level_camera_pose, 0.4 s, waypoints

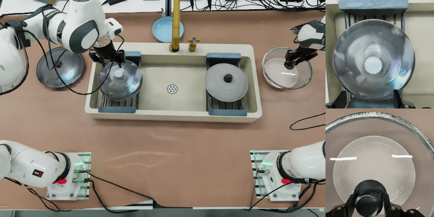R 666 896 553, -1 100 -4, 100 1 -3, 46. L -240 759 465, -1 100 -2, 100 1 -4, 71. Camera 1035, -2 95 32, 100 2 0
R667724388499600496600501497046 L440690366499600498600501496071

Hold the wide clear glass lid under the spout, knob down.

R660703387498600500600502497006 L440690366499600498600501496070
